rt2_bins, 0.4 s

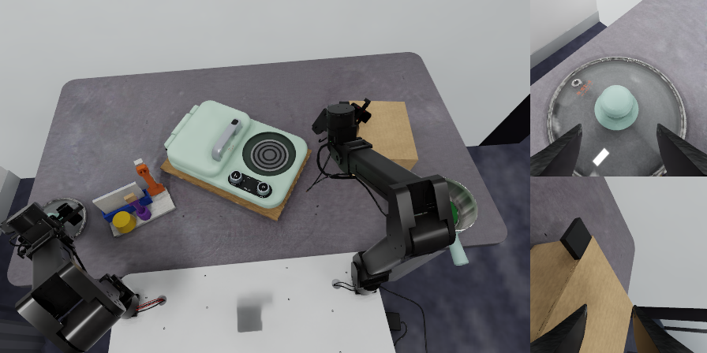R 426 -345 170, 79 -48 -38, 18 -42 89, 35. L 218 508 74, 55 52 -66, 68 -73 0, 58. Camera -146 -44 865, 50 -3 -87, -9 -100 -1

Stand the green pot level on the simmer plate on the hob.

0 93 100 147 145 138 117 150 128 128 128 128 128 128 84
